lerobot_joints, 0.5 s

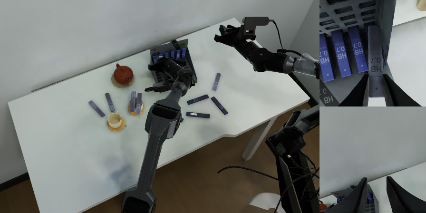R joints 35 72 -46 74 -32 -54, 401 -245 325, 97 -9 -24, -15 -96 -25, 26. L joints -36 142 -112 83 43 88, 534 -44 119, 91 -1 -42, 12 97 22, 17. Camera -250 365 1123, 48 -25 -84, -46 -89 0
{"right_j1.pos": 34.5, "right_j2.pos": 72.4, "right_j3.pos": -45.6, "right_j4.pos": 74.2, "right_j5.pos": -32.1, "right_j6.pos": -53.9, "right_grip.pos": 26, "left_j1.pos": -36.5, "left_j2.pos": 142.5, "left_j3.pos": -111.9, "left_j4.pos": 83.0, "left_j5.pos": 43.2, "left_j6.pos": 88.0, "left_grip.pos": 17}

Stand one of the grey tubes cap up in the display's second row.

{"right_j1.pos": 34.5, "right_j2.pos": 72.4, "right_j3.pos": -45.6, "right_j4.pos": 74.2, "right_j5.pos": -32.1, "right_j6.pos": -53.9, "right_grip.pos": 25, "left_j1.pos": -37.1, "left_j2.pos": 143.7, "left_j3.pos": -112.0, "left_j4.pos": 82.5, "left_j5.pos": 43.6, "left_j6.pos": 88.6, "left_grip.pos": 2}
